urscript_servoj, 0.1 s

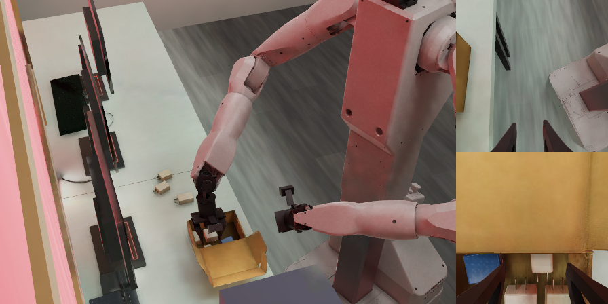R joints -32 -38 57 73 -4 -36 46, 589 -186 69, 13 31 -94, 92 -38 0, 56. L joints 39 36 -80 -92 9 12 53, 387 -53 132, -28 -60 -75, -91 41 1, 23. Torso joints -144. Base. Head -44 60. Camera 1360 851 1548, -48 -59 -65, -78 63 0
servoj([-0.5501, -0.6629, 0.9915, 1.2808, -0.0646, -0.6230, 0.8013]) # right
rq_move(96) # right
servoj([0.6874, 0.6262, -1.3984, -1.6108, 0.1494, 0.2133, 0.9168]) # left
rq_move(190) # left
set_torso([-0.144])
set_base([0.000, 0.000, 0.0000])
set_head([-0.7652, 1.0402])

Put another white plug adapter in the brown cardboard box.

servoj([-0.5521, -0.7222, 0.9819, 1.3528, -0.0763, -0.6317, 0.8322]) # right
rq_move(88) # right
rq_move(186) # left
